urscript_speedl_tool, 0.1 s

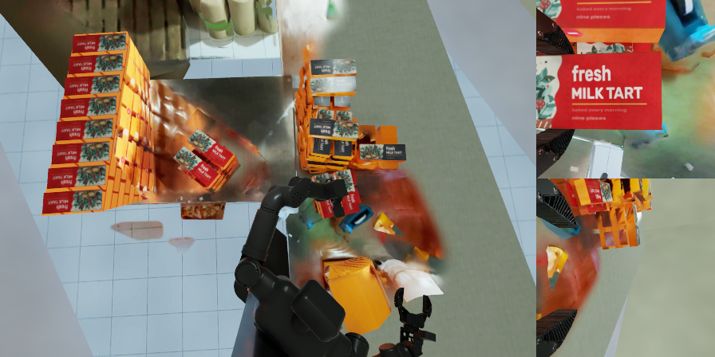R 675 1263 -314, 28 24 93, 95 4 -30, 105. L 320 1448 139, 0 100 0, -97 0 -23, 87. Camera 1615, 0 99 16, 100 0 0

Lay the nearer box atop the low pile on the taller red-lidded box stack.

speedl(in_tool([0.000, 0.000, 0.000, 0.00, 0.00, 0.00]), a=5) # right
rq_move(0) # right
speedl(in_tool([-0.020, 0.024, -0.142, 0.00, 0.00, 0.00]), a=5) # left
rq_move(81) # left
